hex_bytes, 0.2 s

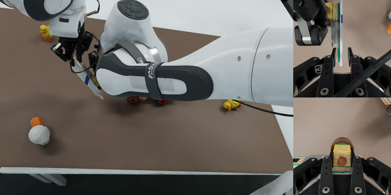R -76 574 422, -26 96 14, 71 29 -64, 32. L -158 516 447, -5 100 -3, -67 -5 -74, 27. Camera 714, 14 84 53, 99 -16 0

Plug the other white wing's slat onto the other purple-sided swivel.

800800800800800800FFA8017F97FC800800800B23
